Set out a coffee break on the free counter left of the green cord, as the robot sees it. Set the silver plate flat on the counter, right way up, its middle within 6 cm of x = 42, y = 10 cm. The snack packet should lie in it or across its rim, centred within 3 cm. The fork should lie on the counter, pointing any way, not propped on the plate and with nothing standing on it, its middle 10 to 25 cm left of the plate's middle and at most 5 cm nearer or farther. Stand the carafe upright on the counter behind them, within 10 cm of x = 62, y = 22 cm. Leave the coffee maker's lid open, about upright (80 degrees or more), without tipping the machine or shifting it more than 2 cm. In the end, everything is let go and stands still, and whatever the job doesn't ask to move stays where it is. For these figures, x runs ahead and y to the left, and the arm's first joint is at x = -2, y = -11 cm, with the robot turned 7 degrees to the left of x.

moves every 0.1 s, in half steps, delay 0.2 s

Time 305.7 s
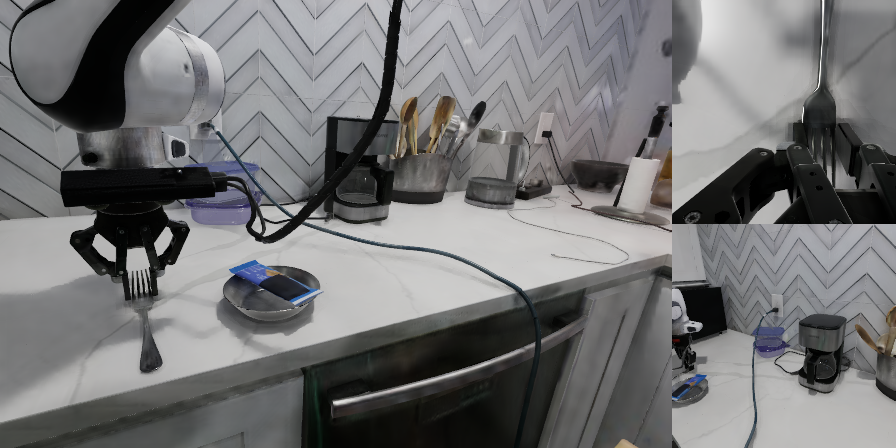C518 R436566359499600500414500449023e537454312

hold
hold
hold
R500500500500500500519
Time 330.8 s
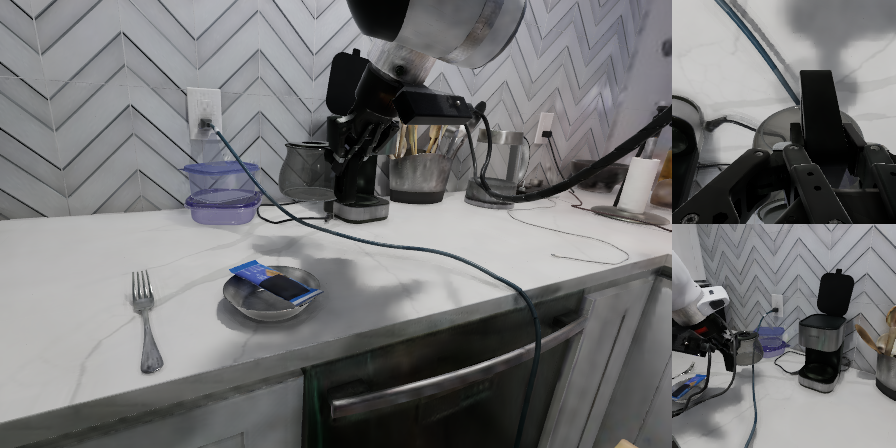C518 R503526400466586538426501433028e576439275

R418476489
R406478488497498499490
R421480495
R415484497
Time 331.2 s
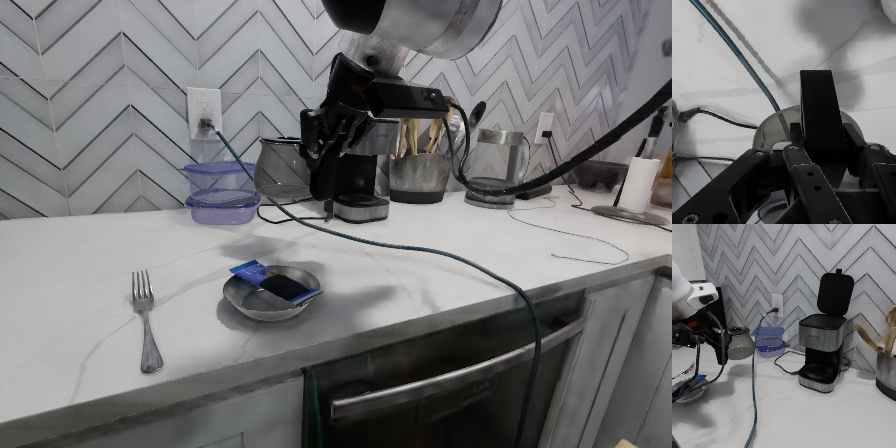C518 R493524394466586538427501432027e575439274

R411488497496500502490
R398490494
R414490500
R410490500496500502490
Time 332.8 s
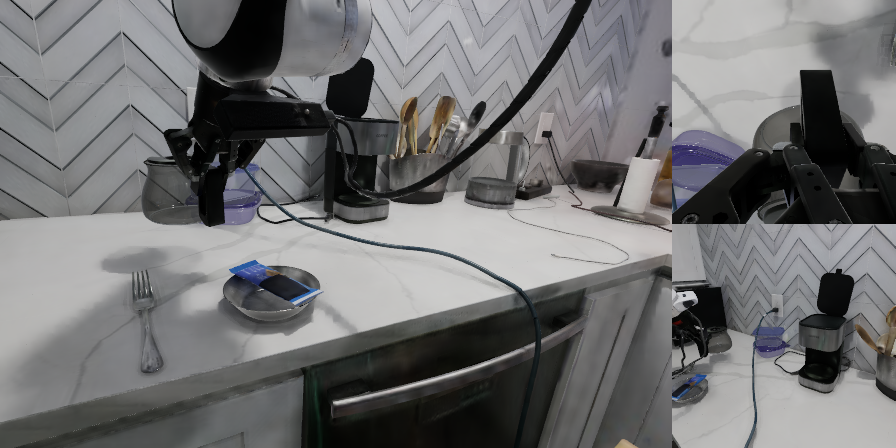C518 R453534379466587535431502427027e562440289

R453552526498504505490
R457542526499504507490
R460530527499504507490
R463522526499504507490
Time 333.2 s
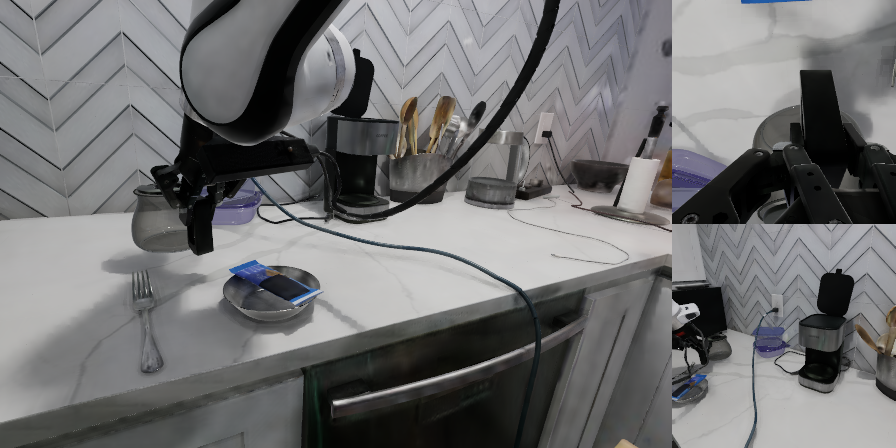C518 R448545378466588534432502427027e558442297

R467514528499504507490
R471510529501506506490
R473508528501506506490
R473508528501506506490
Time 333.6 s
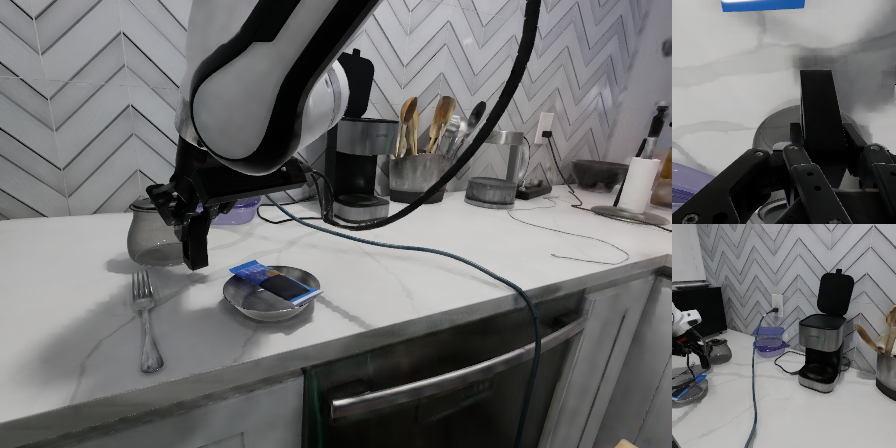C518 R447551378465588534432501426027e556443302

R471504524501504506490
R473504523500504504490
R473504523500504504490
R475502522500504504490
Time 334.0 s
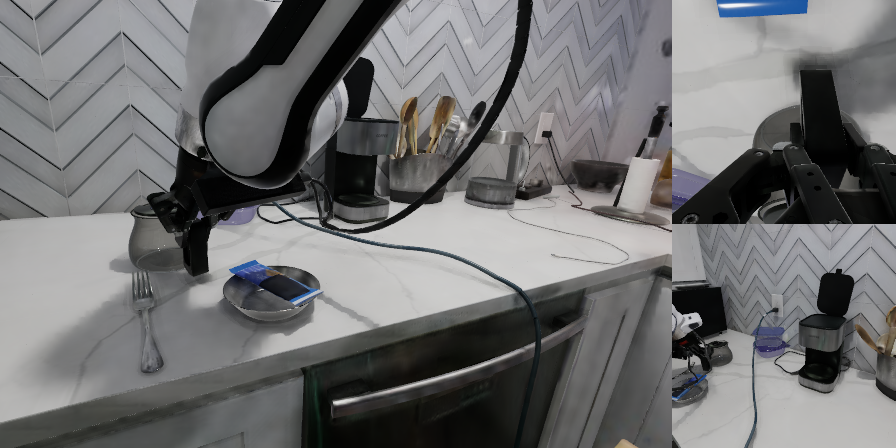C518 R446553378465587534432502427027e555444304

R478502523498504505490
R480500523498504505490
R480500523497504503490
R481500522497504503490
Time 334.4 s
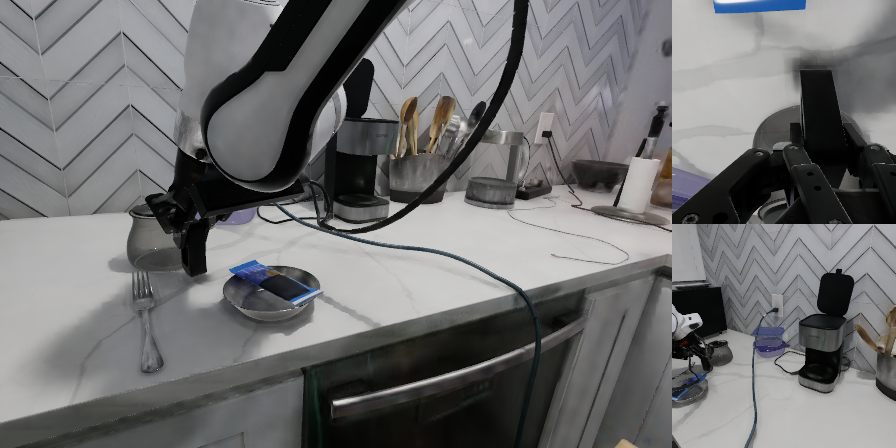C518 R446554379465587535432502427027e555444305

R481500522497504503490
R482500519
R486498513
R490498507
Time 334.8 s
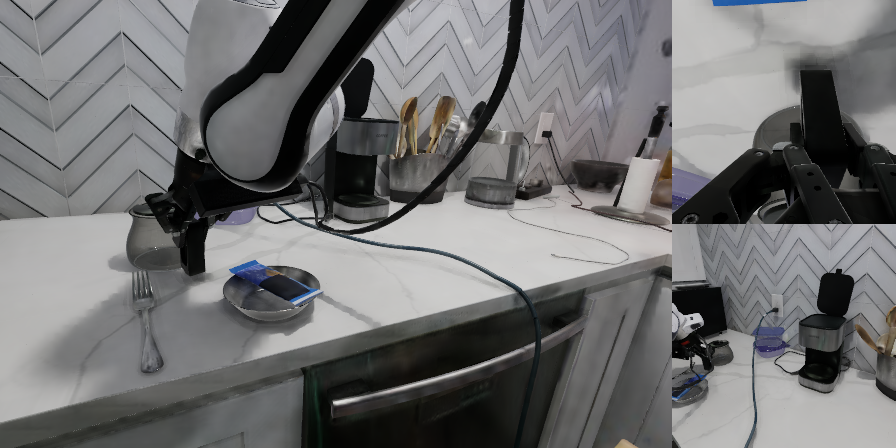C518 R445554380464587534432500427027e554445306

R496498500
hold
R505498496
R505498497
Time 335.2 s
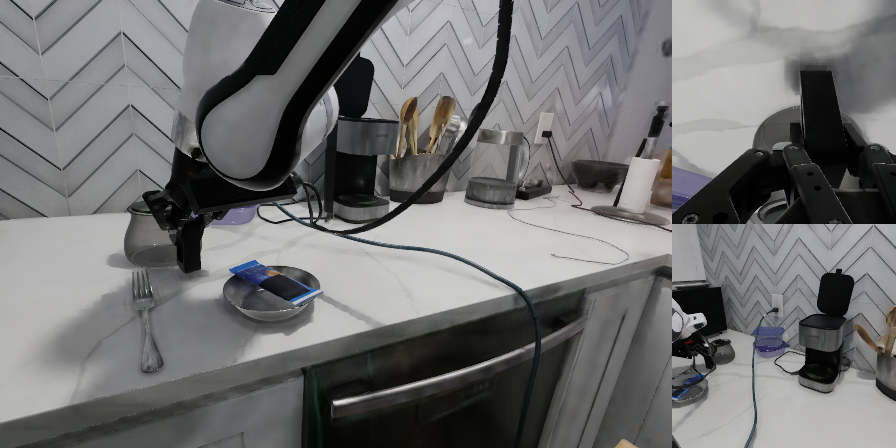C518 R442554382463587534431499428027e553445308

R508498498
R508498498
R508498498
R508498498
R508498498
R506498499
R506498499
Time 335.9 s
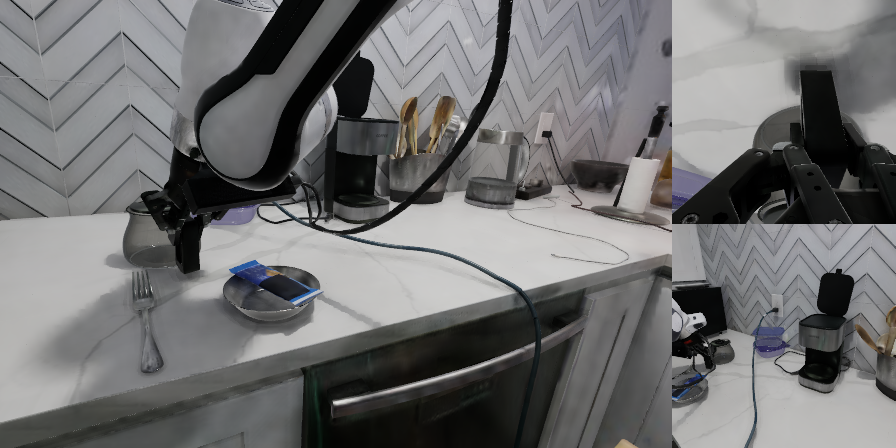C518 R442554381463587534431499428027e553445308

R504498498
hold
hold
hold
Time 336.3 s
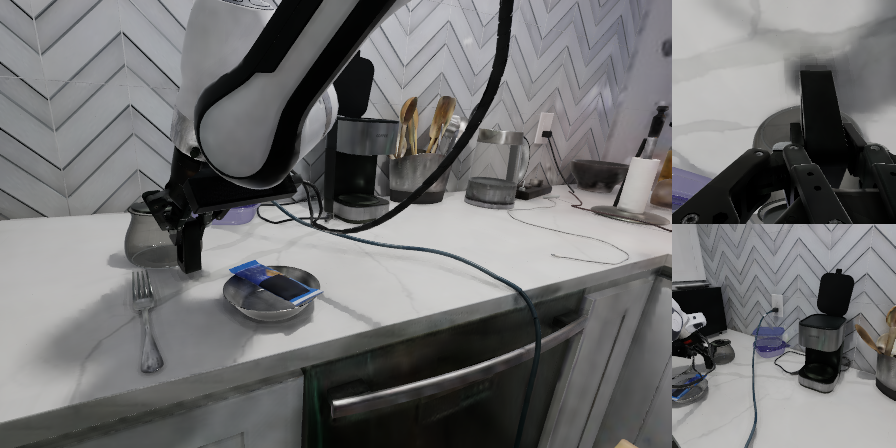C518 R443554381464587534431499428027e553445308

hold
hold
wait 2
R498500501501500502531
R498500501501500502531
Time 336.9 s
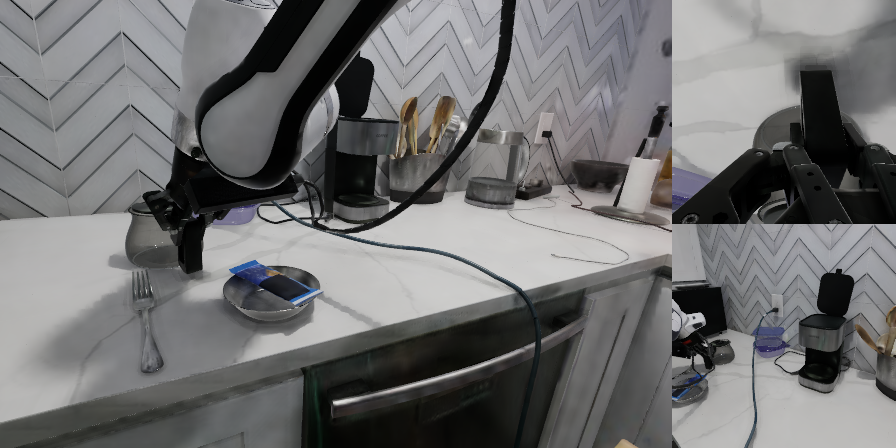C518 R443554381464587534431500428027e554445307

R498500501501500502531
R498504501500500500522
R499508498500500500513
R499510498
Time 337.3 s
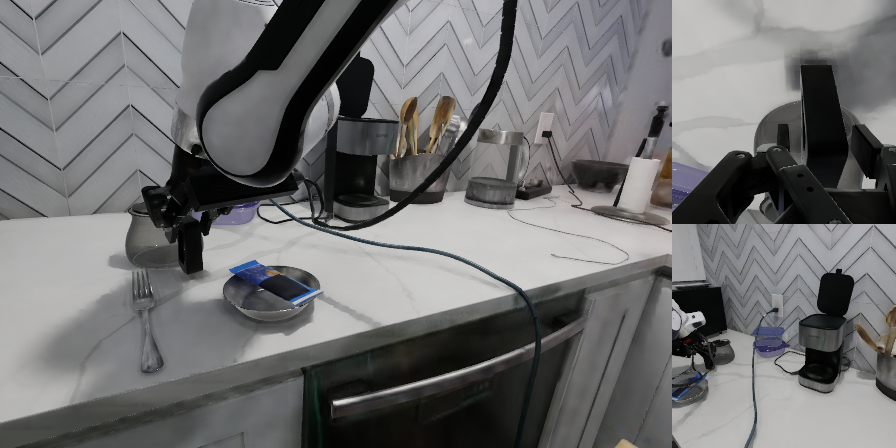C518 R443553382464587535431500428050e554445307

R499510498
R497508499
R497506499
R496506500
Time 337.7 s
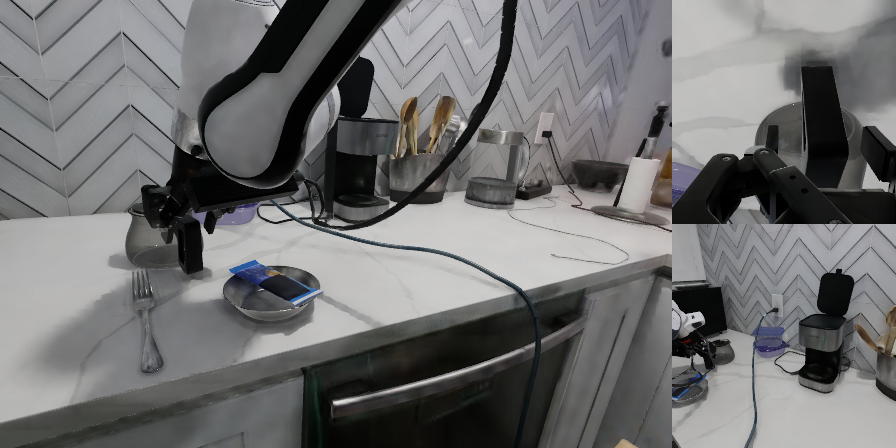C518 R444553381464587535430501428059e554445307

R496504500
R496504502
R496502502
R509484491
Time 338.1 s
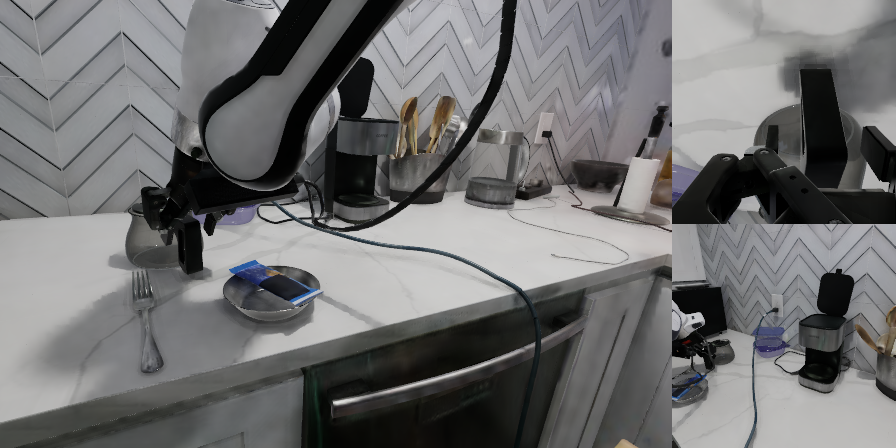C518 R444554381464587535431500428059e554445307

R519468480
R536438464
R555412448
R567396445503498497513
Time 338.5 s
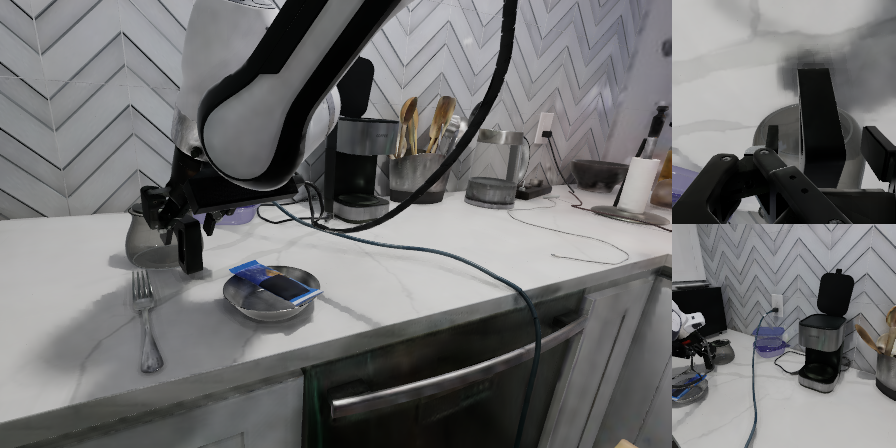C518 R443553381463586534430499429059e554444305

R576394445504498494513
R573406449503498492517
R565418450503498492508
R556436459501496493510
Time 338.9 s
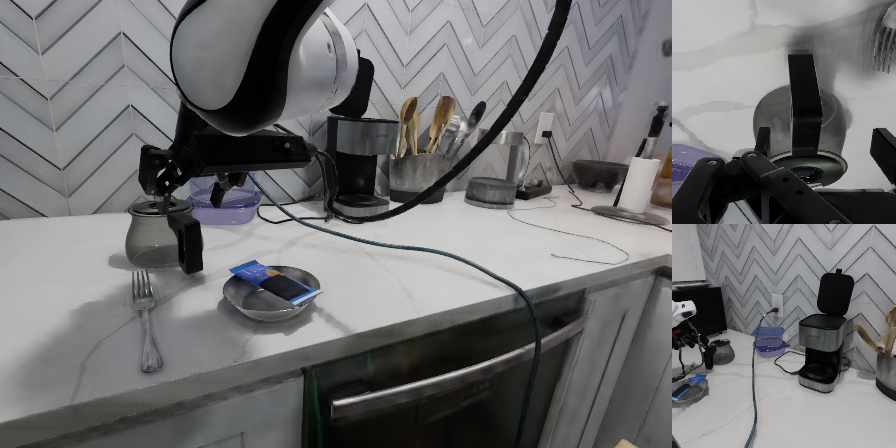C518 R448539375461585535430497429071e560441292

R548450465499496494500
R538468474497496495500
R531478477497496493500
R524490480497496493500
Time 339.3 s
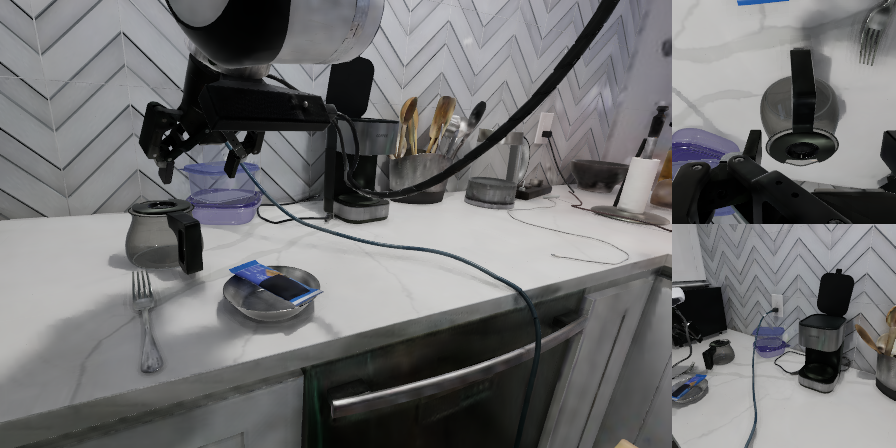C518 R453528371462585536429499429082e567439281

R518498483497496495500
R515500484497494495500
R515502484497494495500
R513502485497494495500
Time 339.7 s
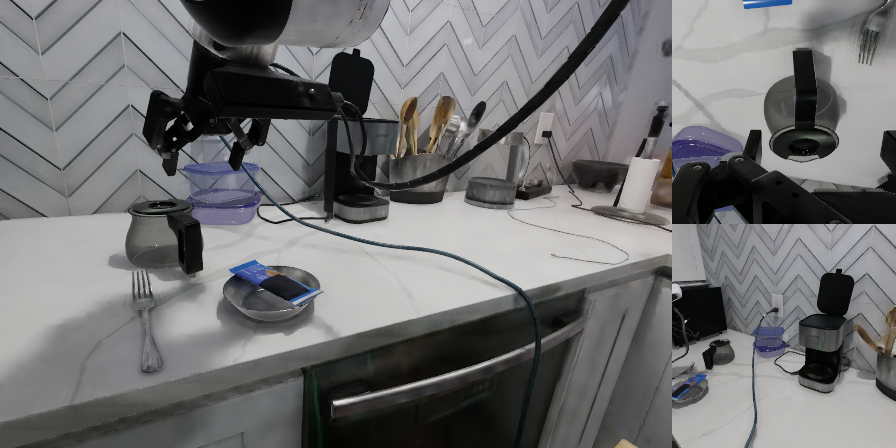C518 R455526370463585537429499430082e568439278

R513502485497496495500
R512500488
R509498491
R506498493
R501500497
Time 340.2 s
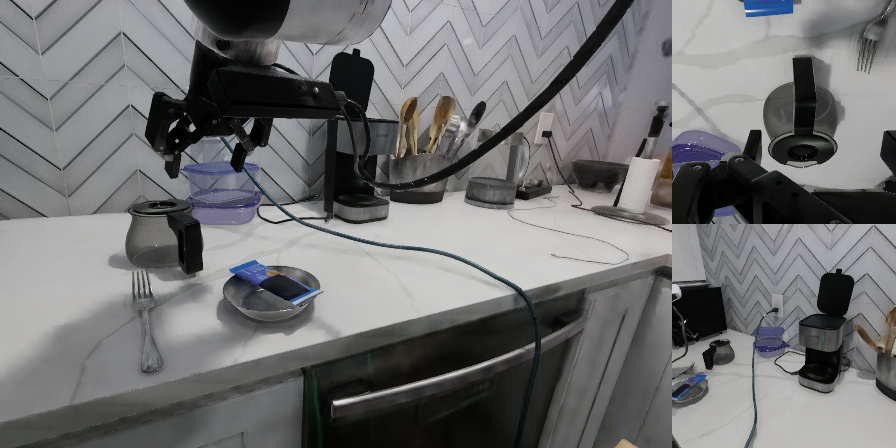C518 R456526369464586535430500429082e569439278

hold
hold
hold
hold
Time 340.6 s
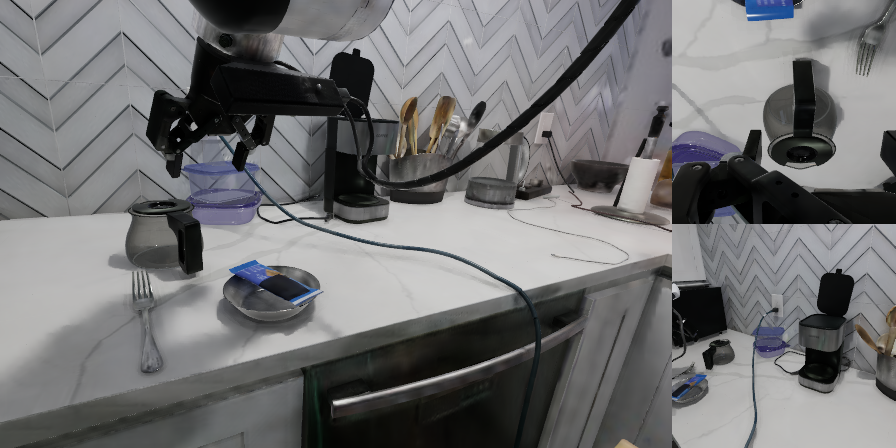C518 R457526368464587535430500428082e570439276

hold
hold
hold
hold
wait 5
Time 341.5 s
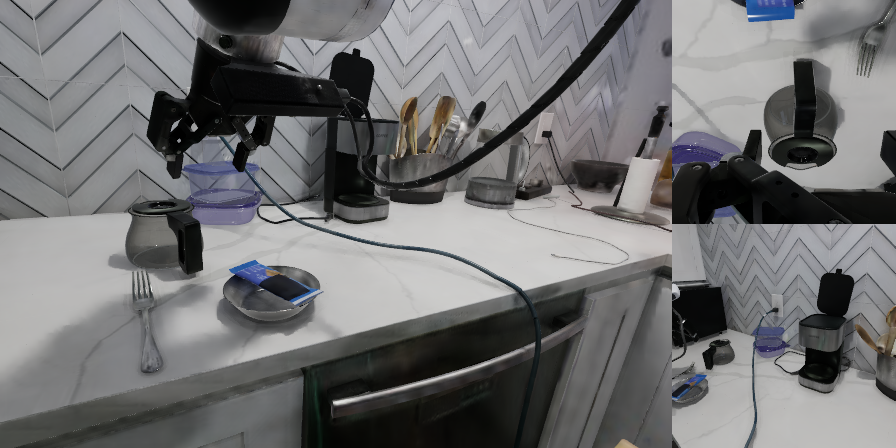C518 R457526368465587535430501428082e569439276

hold
R496498502
R496498502
R496498502
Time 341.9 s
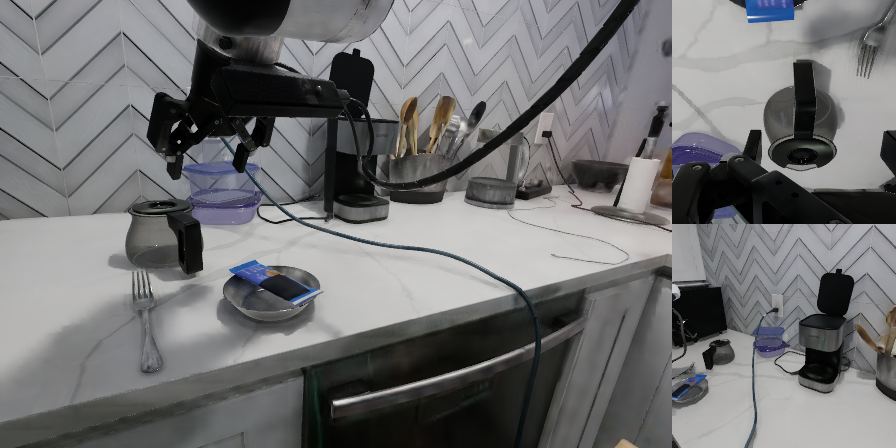C518 R457527368465587535430501428082e569439277

hold
hold
hold
hold
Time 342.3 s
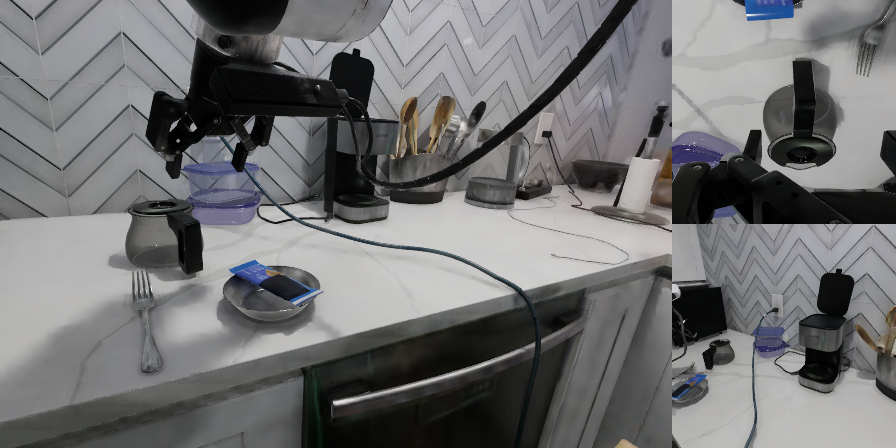C518 R457526368464587535430500428082e569439277

hold
hold
hold
hold
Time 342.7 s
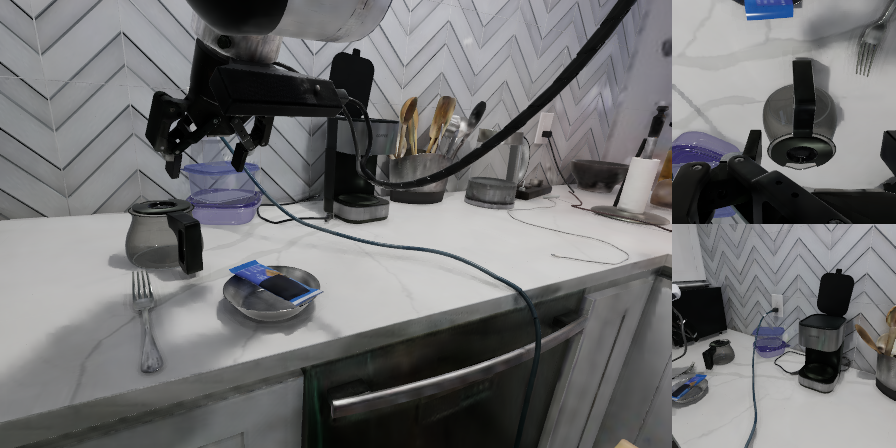C518 R457526369464587535430500428082e569439277

done
